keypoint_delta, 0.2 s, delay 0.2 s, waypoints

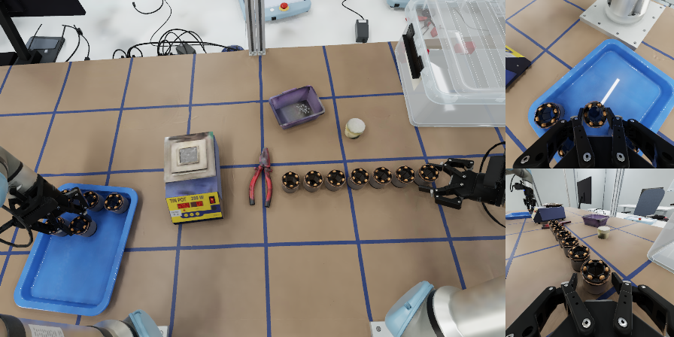R 442 772 312, -77 47 44, 50 0 86, 72. L -511 735 180, 24 93 -29, -78 0 -63, 51. Camera 793, -5 91 41, 100 6 0

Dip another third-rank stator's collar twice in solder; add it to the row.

R508460496497500497502500505 L499461500532501528470500477
